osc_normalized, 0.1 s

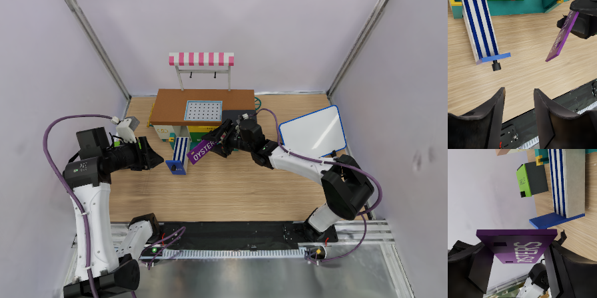R 301 82 207, 47 82 -33, -20 -27 -94, 60. L 204 250 267, 64 -49 -60, -26 -87 43, 34. Camera -116 13 863, 51 2 -86, -1 -100 -2

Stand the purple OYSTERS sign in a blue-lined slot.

[-0.032, 0.001, -0.019, 0.000, -0.001, 0.041, 0.56, 0.001, -0.053, 0.004, 0.035, 0.026, -0.035, 0.23]
